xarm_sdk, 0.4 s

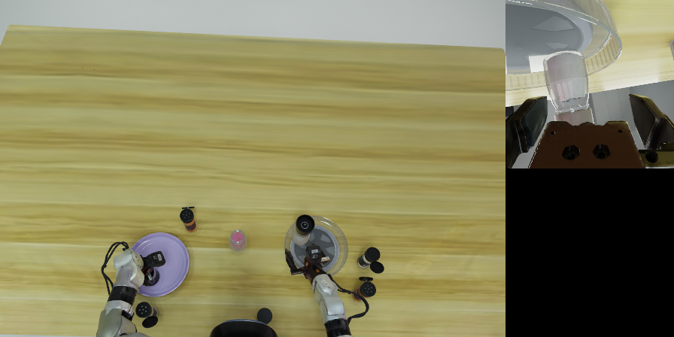R 323 -151 77, 80 33 -50, -27 95 18, 79. L 232 298 50, 4 -9 -100, 85 53 -1, 49. Camera 21 -2 1218, 44 0 -90, 5 -100 2
right.set_servo_cartesian([323.0, -150.7, 77.1, 160.2, 57.8, 179.1])
right.set_gripper_position(836)
left.set_servo_cartesian([232.2, 297.9, 50.1, -179.3, 5.5, 121.8])
left.set_gripper_position(525)

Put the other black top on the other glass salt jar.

right.set_servo_cartesian([315.4, -124.9, 94.6, 141.7, 48.3, 165.9])
right.set_gripper_position(841)
left.set_servo_cartesian([236.4, 291.1, 80.9, -181.8, 16.3, 122.5])
left.set_gripper_position(74)
